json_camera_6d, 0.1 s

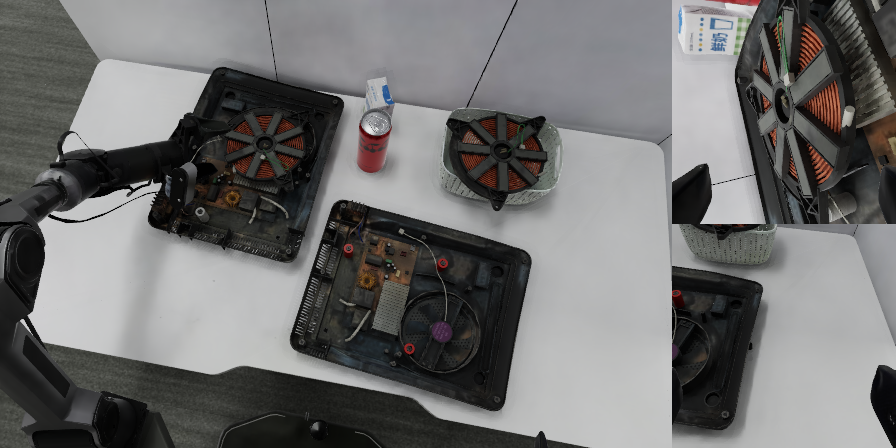R 293 267 556, 23 -61 76, 97 14 -19, 100. L -214 -133 856, 69 -27 67, -40 64 66, 91. Camera 859, 0 -35 -94
{"right": {"position": [0.293, 0.267, 0.556], "rotation": [-0.006, -0.780, -0.626, 0.972, 0.142, -0.186], "gripper": 0.100}, "left": {"position": [-0.214, -0.133, 0.856], "rotation": [0.605, 0.722, -0.336, -0.396, 0.639, 0.659], "gripper": 0.091}}

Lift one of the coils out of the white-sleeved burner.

{"right": {"position": [0.293, 0.267, 0.556], "rotation": [-0.006, -0.780, -0.626, 0.972, 0.142, -0.186], "gripper": 0.100}, "left": {"position": [-0.214, -0.136, 0.856], "rotation": [0.603, 0.721, -0.340, -0.388, 0.638, 0.665], "gripper": 0.091}}
